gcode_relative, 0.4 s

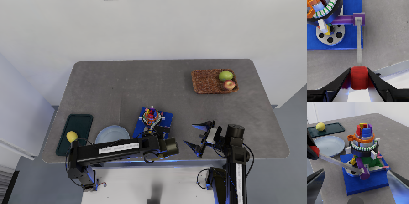R 174 -183 245, 47 82 -32, 87 -50 0, 83. L 139 -47 202, 44 -14 -88, -27 -96 2, 19. Camera -121 -34 986, 53 2 -85, -1 -100 -3

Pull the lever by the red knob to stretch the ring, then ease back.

T1 G91 G1 X0.0 Y0.0 Z0.0 A0.0 B0.0 C0.0 S84.0
T2 G91 G1 X-2.2 Y1.0 Z-5.3 A0.5 B0.5 C0.1 S0.0
